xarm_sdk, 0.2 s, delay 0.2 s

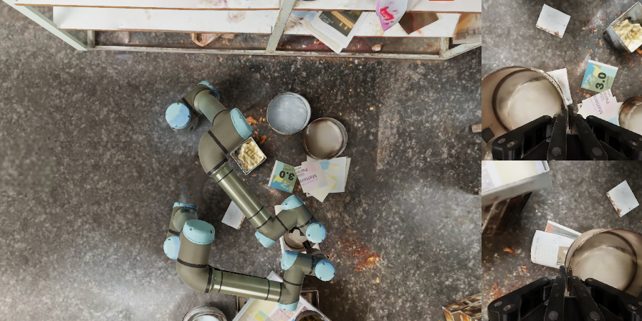R 604 -293 262, 0 0 -100, -52 85 1, 5. L 565 -151 265, -1 0 -100, 3 100 0, 5. Camera 243 150 1995, 3 -3 -100, 100 2 3
right.set_servo_cartesian([603.7, -292.5, 261.9, 179.7, 0.0, -148.7])
right.set_gripper_position(50)
left.set_servo_cartesian([565.1, -151.1, 264.6, 179.8, -0.3, 178.2])
left.set_gripper_position(48)

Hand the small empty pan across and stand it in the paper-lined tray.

right.set_servo_cartesian([603.9, -292.9, 261.1, 179.7, -0.1, -148.7])
right.set_gripper_position(0)
left.set_servo_cartesian([565.2, -151.2, 269.7, 179.8, -0.3, 178.7])
left.set_gripper_position(272)
